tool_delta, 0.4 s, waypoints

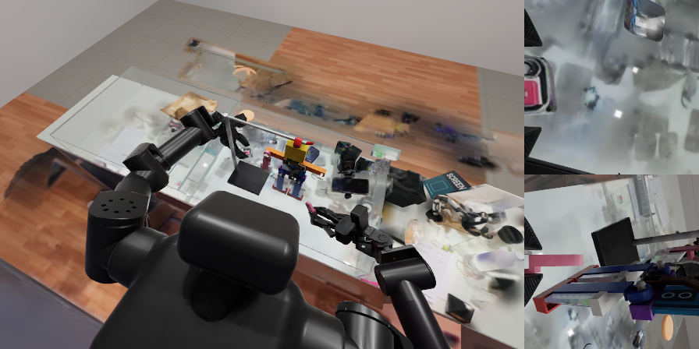R 192 787 295, -64 47 61, 71 7 70, 20. L -79 876 647, 54 84 -2, -3 0 -100, 68. Camera 894, 0 86 51, 100 0 0

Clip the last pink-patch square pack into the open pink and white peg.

R500500500500500500480 L501500504499500501492
